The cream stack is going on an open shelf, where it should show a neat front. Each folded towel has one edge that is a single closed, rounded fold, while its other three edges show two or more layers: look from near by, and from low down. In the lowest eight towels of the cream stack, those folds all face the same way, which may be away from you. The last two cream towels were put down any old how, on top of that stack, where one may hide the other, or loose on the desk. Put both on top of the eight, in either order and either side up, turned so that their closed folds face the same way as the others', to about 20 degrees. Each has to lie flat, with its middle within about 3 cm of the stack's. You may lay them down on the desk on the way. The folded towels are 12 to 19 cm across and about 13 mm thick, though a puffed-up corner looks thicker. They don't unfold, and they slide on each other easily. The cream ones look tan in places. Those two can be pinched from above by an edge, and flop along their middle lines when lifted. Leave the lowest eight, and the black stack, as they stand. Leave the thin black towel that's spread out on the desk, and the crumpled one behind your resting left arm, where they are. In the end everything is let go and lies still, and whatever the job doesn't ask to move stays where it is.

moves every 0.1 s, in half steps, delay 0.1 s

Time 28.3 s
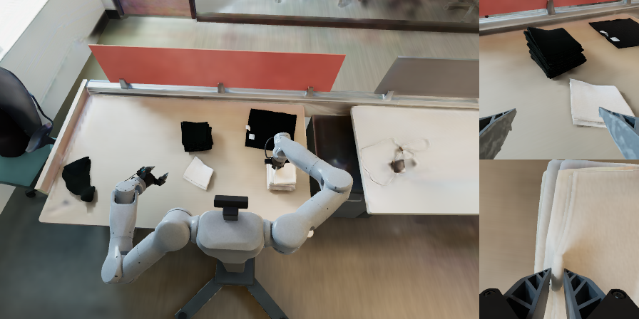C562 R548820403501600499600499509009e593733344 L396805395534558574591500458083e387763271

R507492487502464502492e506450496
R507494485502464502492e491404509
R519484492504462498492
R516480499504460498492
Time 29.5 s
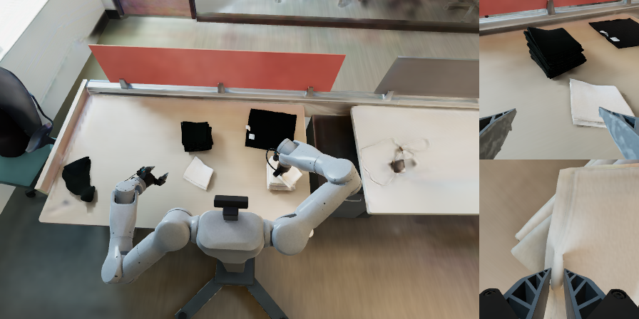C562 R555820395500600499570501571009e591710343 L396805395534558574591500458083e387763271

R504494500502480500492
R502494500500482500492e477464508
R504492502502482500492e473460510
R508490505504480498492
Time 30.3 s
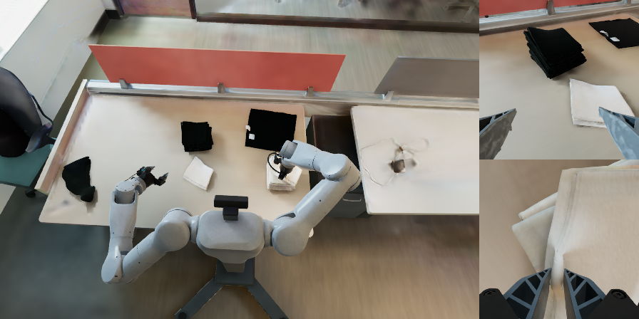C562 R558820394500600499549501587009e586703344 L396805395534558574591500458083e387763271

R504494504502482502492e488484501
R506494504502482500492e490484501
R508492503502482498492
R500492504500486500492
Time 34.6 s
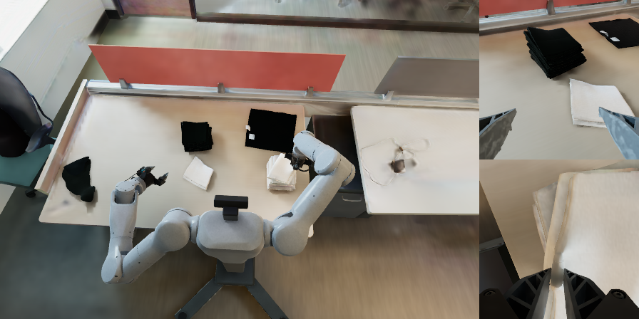C562 R574819406500600500406500534009e581703349 L396805395534558574591500458083e387763271

R502506504500486500492
R500508502498488500492
R500510502498486500492
R500510504500484500492
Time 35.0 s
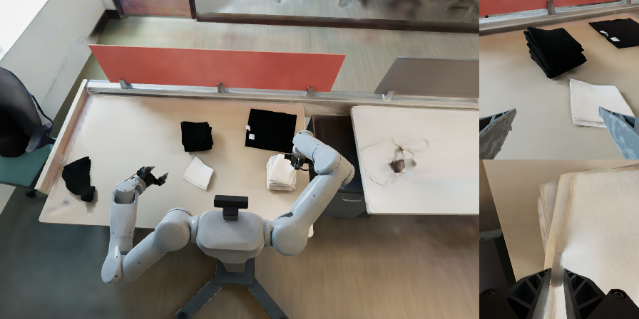C562 R574820407500600500403500522009e581704349 L396805395534558574591500458083e387763271

R500510504500484502492
R500508502498490502492
R502510500498490500492
R502510502500484500492
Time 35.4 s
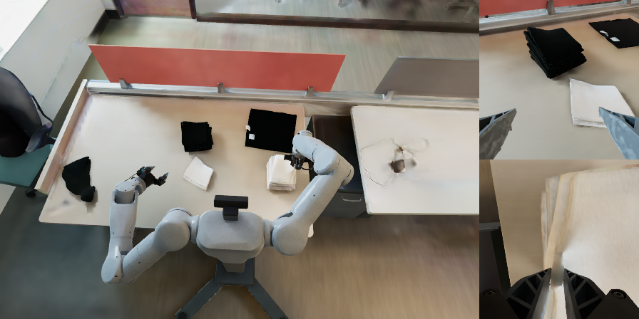C562 R574821408500600500401500512009e582706350 L396805395534558574591500458083e387763271

R500512502500482500492
R500512502498484500492e489502509
R500508498498490500492e485496509
R506504498
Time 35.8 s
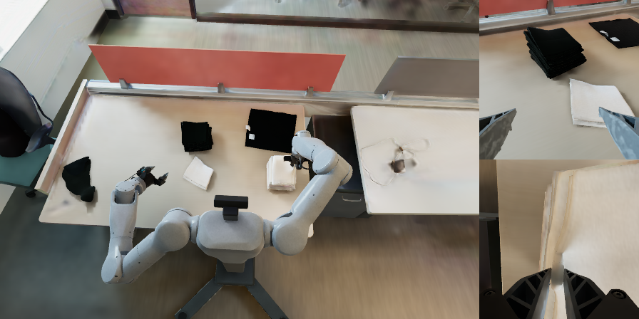C562 R573823409499600500400499500009e581707351 L396805395534558574591500458083e387763271

R504502500
hold
hold
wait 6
R500500498500500500518
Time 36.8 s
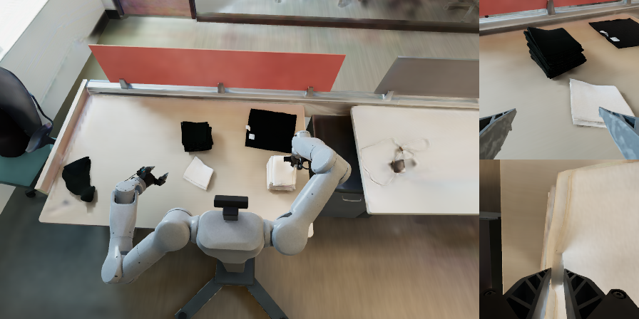C562 R574823409500600499400500499009e580707352 L396805395534558574591500458083e387763271

R500500498500500500518
R500500498500500500513
hold
hold
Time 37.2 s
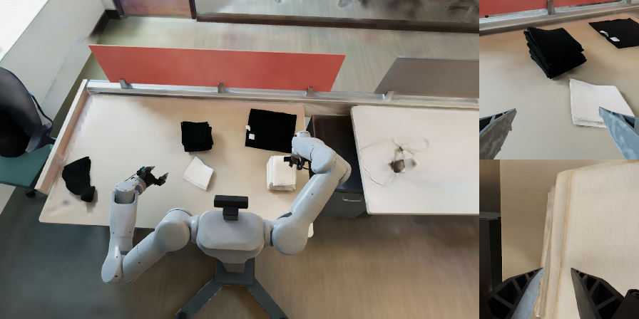C562 R574823409500600499400500499025e580707352 L396805395534558574591500458083e387763271

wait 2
R500488500500502500505
R498476500502502500505
R498468502
R498468500502502500500
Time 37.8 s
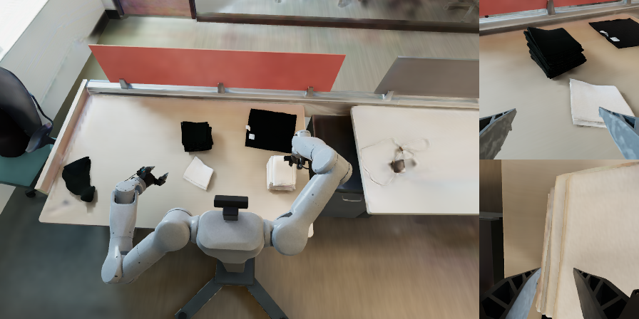C562 R574821409500600500400500500030e580705351 L396805395534558574591500458083e387763271

R498470500e489470493
R496470500502502500500e486470495
R496468504
R496474502
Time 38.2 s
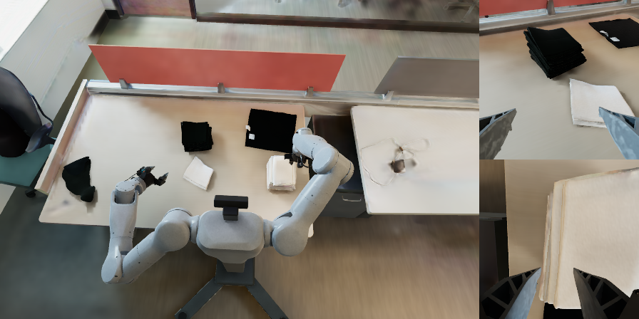C562 R573814409500600501400500501030e579700349 L396805395534558574591500458083e387763271

R488486501502502500500
R476494498
R470494498e475482508
R468494501502500498500e471480508
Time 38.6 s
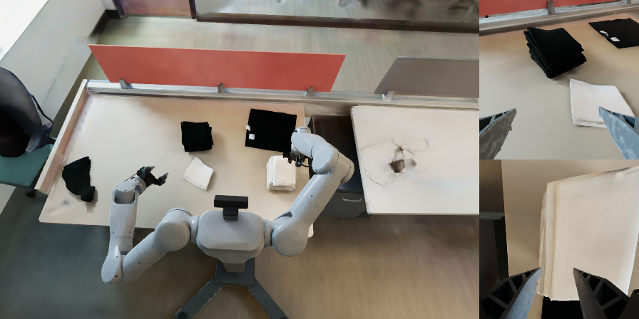C562 R570812408500600502400500503030e577697348 L396805395534558574591500458083e387763271

R470494502
R470494498502500500500
R470494500
R478494502
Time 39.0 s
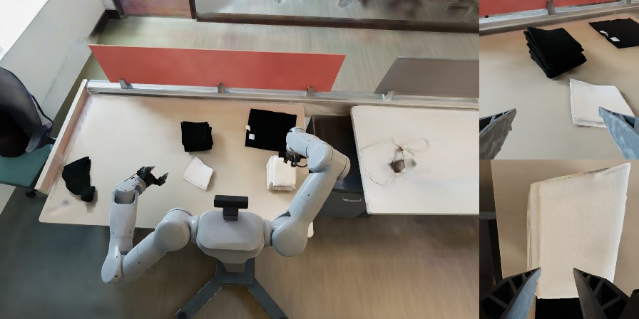C562 R565811408501600503400501504030e574695349 L396805395534558574591500458083e387763271

R478500502502500498506
R472504500502502498506
R466504499
R468506501502500500500
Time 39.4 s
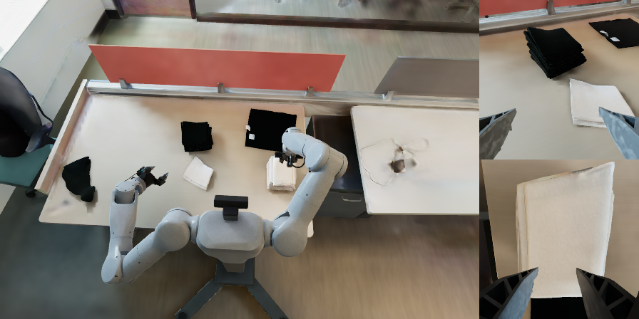C562 R560811408502600504400501506036e571693350 L396805395534558574591500458083e387763271

R468508499
R466508497
R466508499502500500500
R474506498
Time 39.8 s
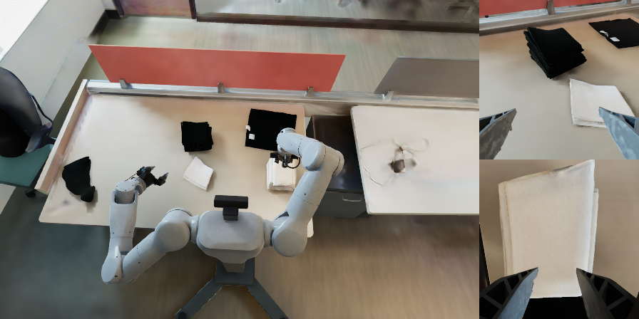C562 R554812409502600506400501507036e568693352 L396805395534558574591500458083e387763271

R474506496
R470508498500500500500
R466510497502500500500
R468508497
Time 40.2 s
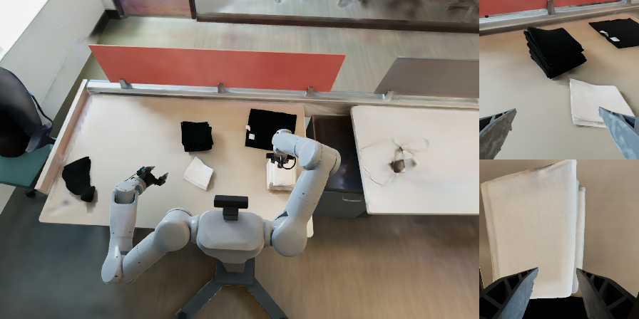C562 R549813409502600507400501508036e565693353 L396805395534558574591500458083e387763271

R466508497500502500500
R466508499
R466508497
R474508496502500500500
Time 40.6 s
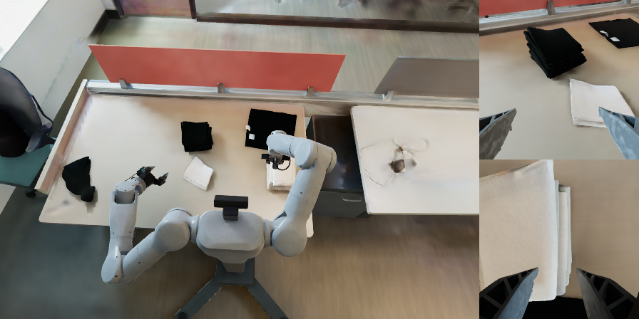C562 R544814409502600508400501509036e563693354 L396805395534558574591500458083e387763271

R474508496502500500505
R470508496500500500505
R466508499
R468508499502500500500
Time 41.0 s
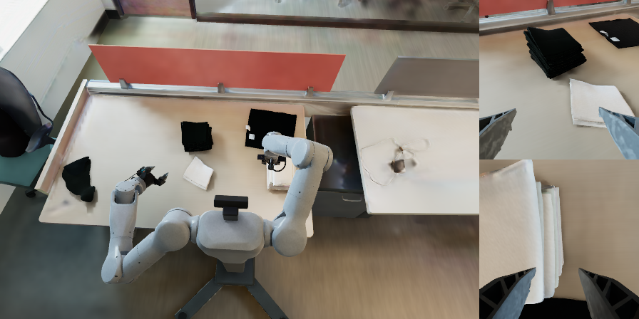C562 R538815408503600509401502510040e559693356 L396805395534558574591500458083e387763271

R468508499
R466508497
R466508497500500500500
R474506500
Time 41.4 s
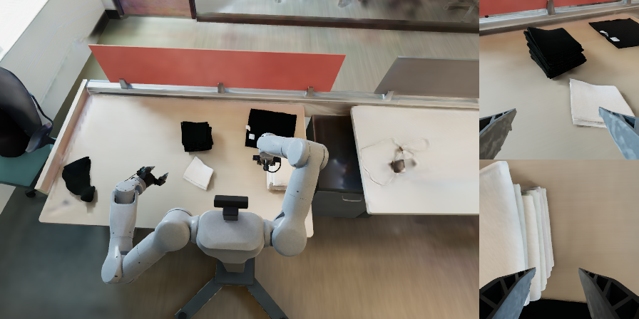C562 R533816408503599510401502511040e556694357 L396805395534558574591500458083e387763271

R474506498502500500500
R470508500
R466508497500500500500
R466508499
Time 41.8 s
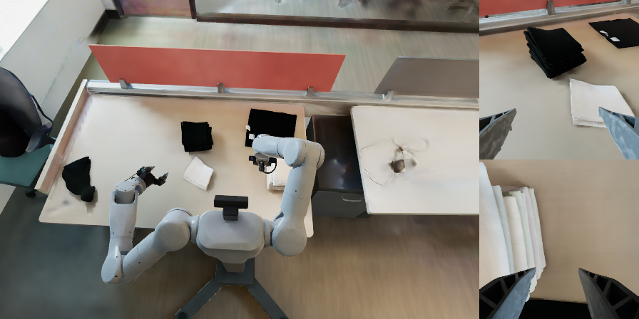C562 R528817408503599512401502512040e554695358 L396805395534558574591500458083e387763271

R466508501502502500500
R466508499e491512509
R468508499e493512509
R472506500502500502500
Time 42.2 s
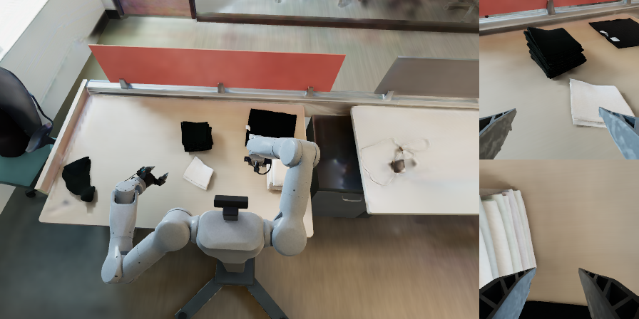C562 R522819408504599512401502513040e550696359 L396805395534558574591500458083e387763271

R474506500502502500505
R470508496500502500505
R466508499
R466508499502500500500
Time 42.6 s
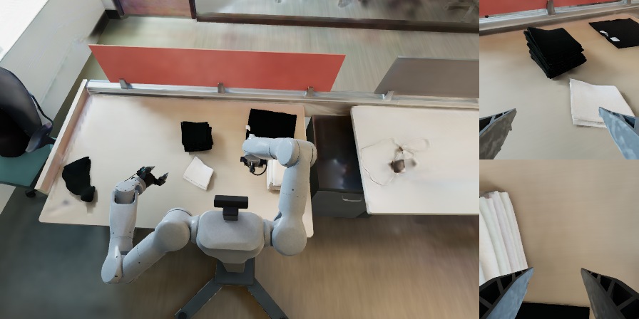C562 R517820408504599513401502515045e548698361 L396805395534558574591500458083e387763271

R466508499
R466508497502500500500
R466506501
R472506498
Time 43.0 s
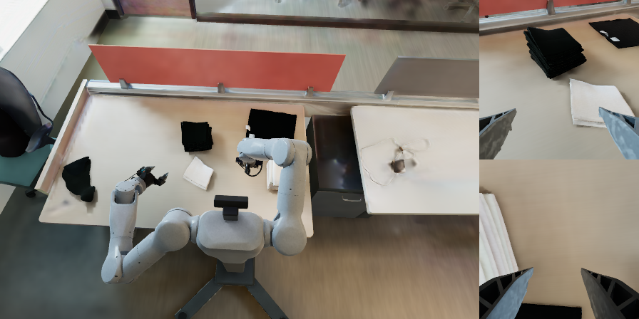C562 R511821408505599515401502516045e544699362 L396805395534558574591500458083e387763271

R472506500502500502500
R470508498
R466508499502502500500
R466508499
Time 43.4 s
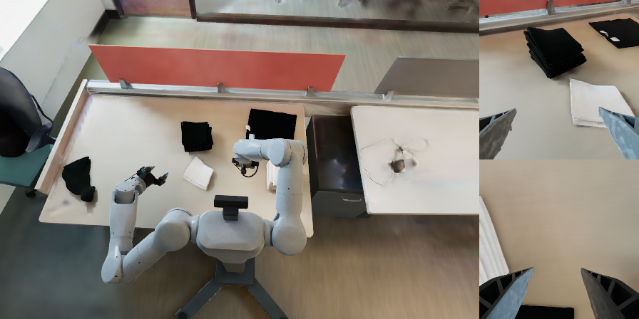C562 R506822408505599516401502517045e541701362 L396805395534558574591500458083e387763271

R464508497
R466508499502500500500
R466506499
R472506496500502502500e492514505
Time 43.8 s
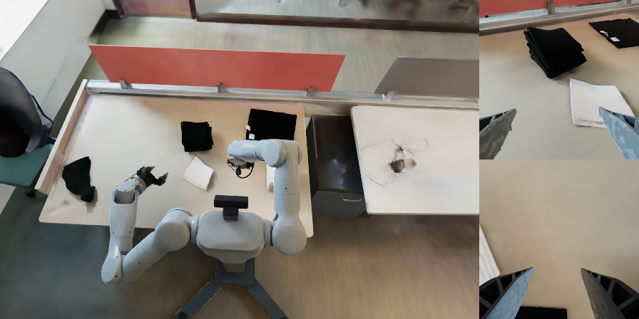C562 R500823408505598518402502518045e537703363 L396805395534558574591500458083e387763271

R472506498500502502506e492516505
R470508498500502500505
R466508499
R464508497502500502500
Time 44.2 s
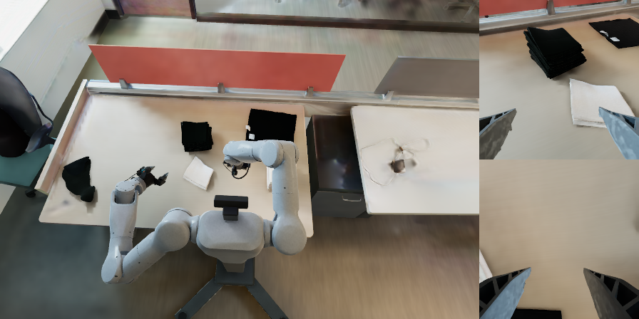C562 R495824408506598518402502520050e534705364 L396805395534558574591500458083e387763271

R464508499
R464508497502500500500
R466508497
R472506496
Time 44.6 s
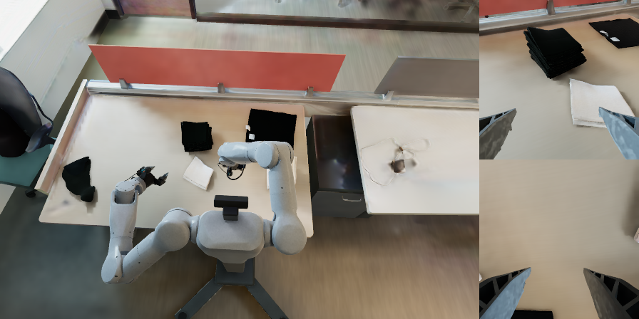C562 R489825408506598520402502521050e530707364 L396805395534558574591500458083e387763271

R472506498502502502500
R468506499
R465508495e490526505
R464508497500502500500e492528507
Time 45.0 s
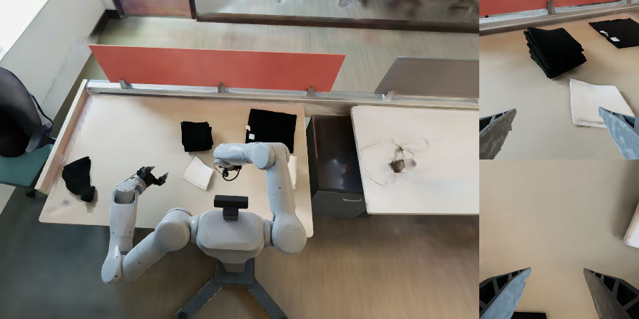C562 R485826407506598521402501522050e527709364 L396805395534558574591500458083e387763271

R464510497
R464508499502500502500
R466508497
R471506494
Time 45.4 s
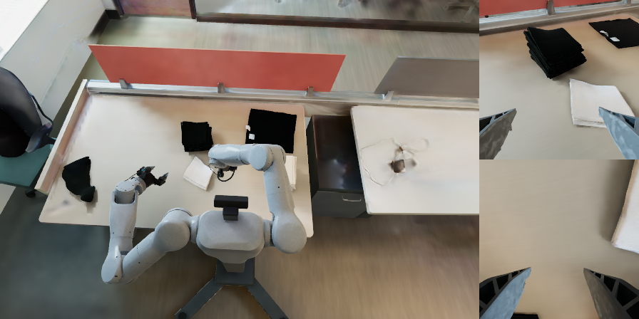C562 R478828408507597522403501523050e525714365 L396805395534558574591500458083e387763271

R472506496502502500505e494526504
R468506499502502500505e494530504
R463510493500502504500
R466510497
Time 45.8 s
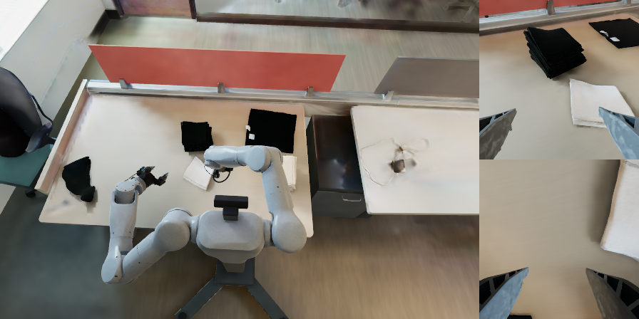C562 R473829407507597523403501524054e522718365 L396805395534558574591500458083e387763271

R464508497
R464508497500502500500
R465508495e490532501
R469506494502500502500e498532502
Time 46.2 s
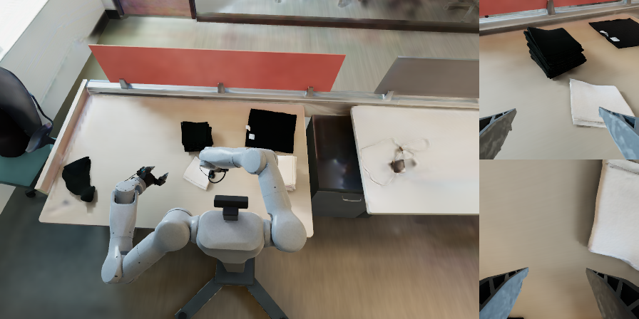C562 R467830408508597524403501525054e518721365 L396805395534558574591500458083e387763271

R473508492
R478506498
R476506498500502500500
R476506496
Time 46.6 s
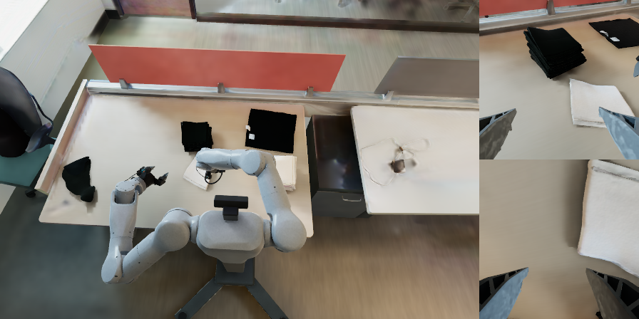C562 R463831407507597525403501526054e517726365 L396805395534558574591500458083e387763271

R478504496e498526500
R482504495500500502500e504528502
R483508493
R488506497
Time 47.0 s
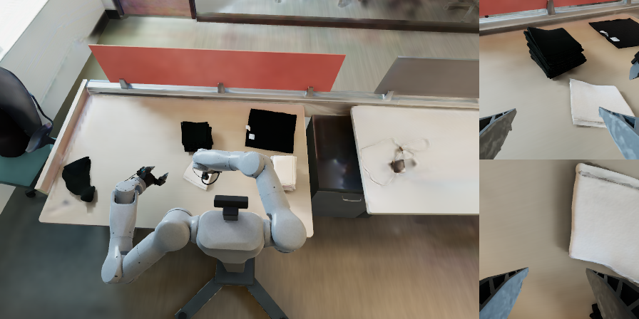C562 R460831407507596525403500526054e516730364 L396805395534558574591500458083e387763271

R486502499502502500500
R486502497
R486502497e500522500
R488504499e504526500
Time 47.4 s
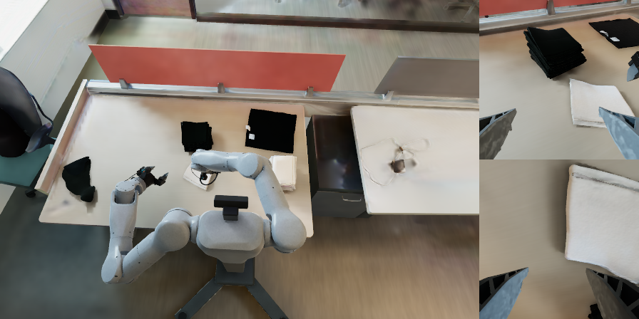C562 R458832407508596527404501527054e514731364 L396805395534558574591500458083e387763271

R486508495
R490504497
R488502497
R486502497
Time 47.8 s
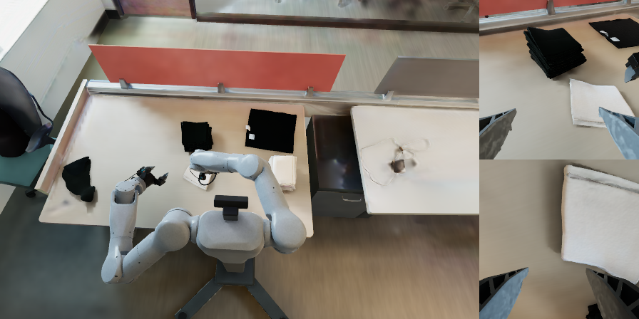C562 R456832407508596526404500528054e514735363 L396805395534558574591500458083e387763271

R486502497e498522496
R486504497500500500500e500524498
R489506493
R496504498
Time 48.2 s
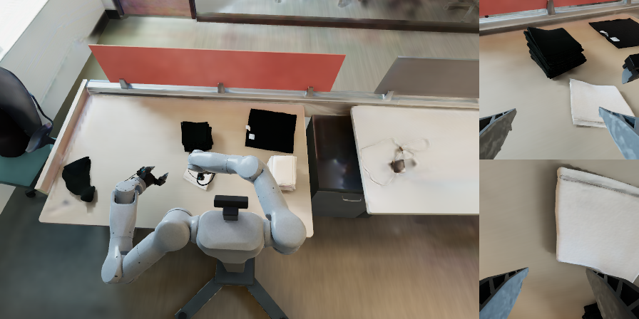C562 R454832407508596527404500528054e513737363 L396805395534558574591500458083e387763271

R496500498
R496500498
R496500498
R496500498
hold
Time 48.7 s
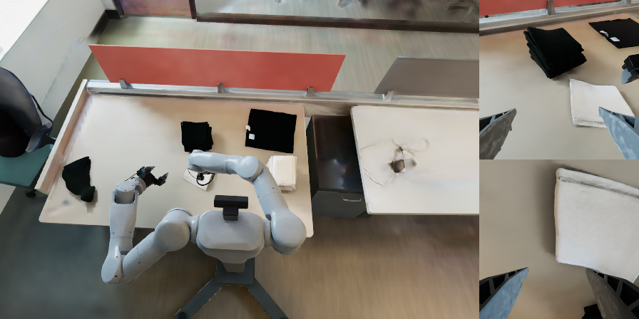C562 R454833407508596526404500528054e513738362 L396805395534558574591500458083e387763271

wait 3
R500512504500500502491
R503524508500500502491
R505530510500500500495
R505530508
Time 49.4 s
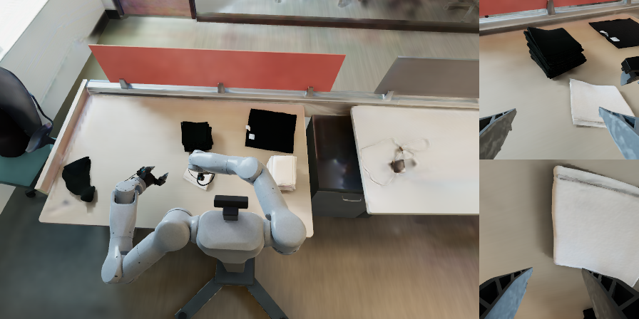C562 R454835408507596526404499528046e512740362 L396805395534558574591500458083e387763271

R503528508
R503526508e497532492
R503524508e499532492
R500520496
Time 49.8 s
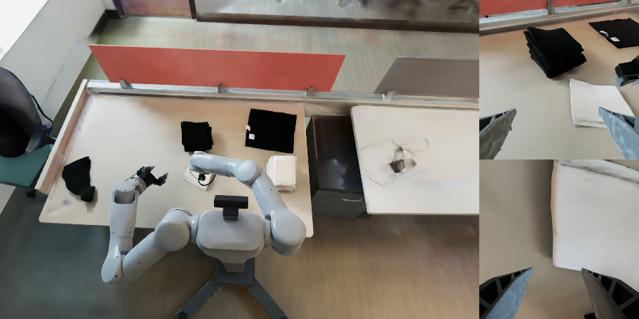C562 R454840410507596527404500527046e511745360 L396805395534558574591500458083e387763271

R502516502500502500494
R500516504500500500494
R502518502
R502516502
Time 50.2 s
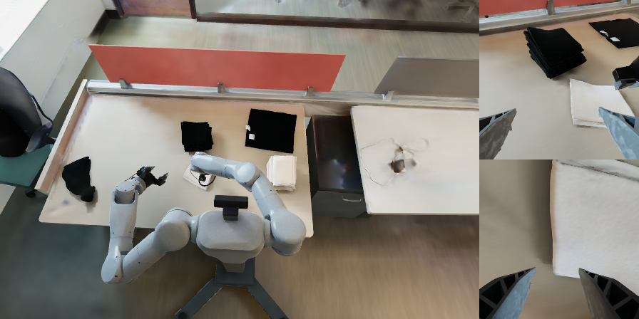C562 R455844410507596526404500528041e510748359 L396805395534558574591500458083e387763271

R500514502
R500514504e502522494
R500512502e502522494
R500514494
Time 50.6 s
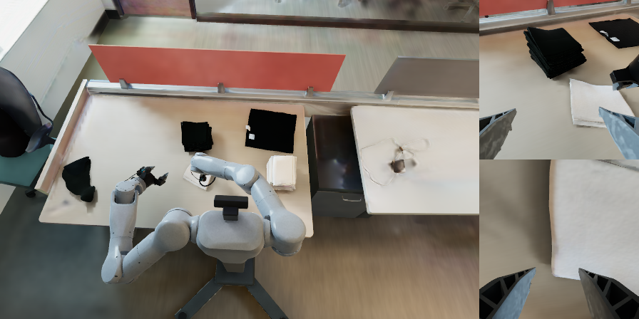C562 R455846411508596527404500527040e509751358 L396805395534558574591500458083e387763271

R504512502
R502510504
R500508502
R500508500
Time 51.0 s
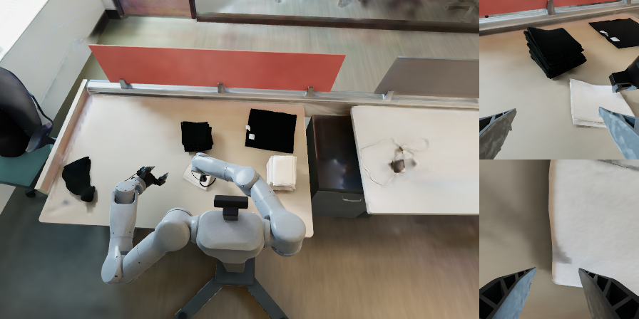C562 R455848411507596526404500528040e509753357 L396805395534558574591500458083e387763271

R500508500
R500510500
R500510500
R500510500
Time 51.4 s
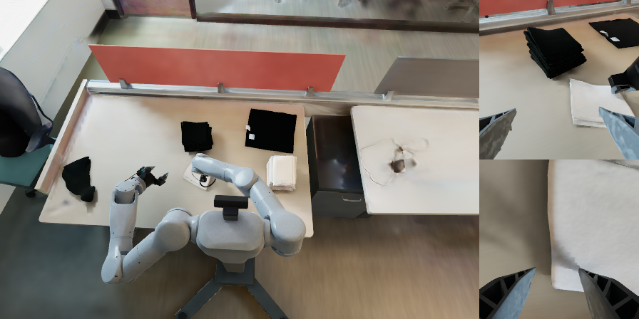C562 R455850411507596526404500528040e508754356 L396805395534558574591500458083e387763271

R500510500
R500510500e502516494
R500508500e504516496
R497508492
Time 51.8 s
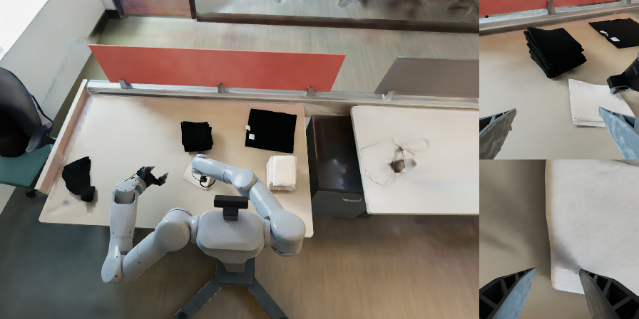C562 R455851412508596528404500527040e507756354 L396805395534558574591500458083e387763271

R502506494
R502504496
R502504496
R502504496
R502504496
R500502498
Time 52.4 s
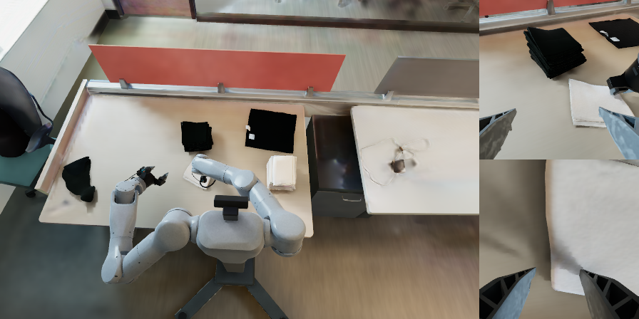C562 R455851412507596527404500527040e507757354 L396805395534558574591500458083e387763271

hold
hold
R500504498500500500494
R502508498500500500494
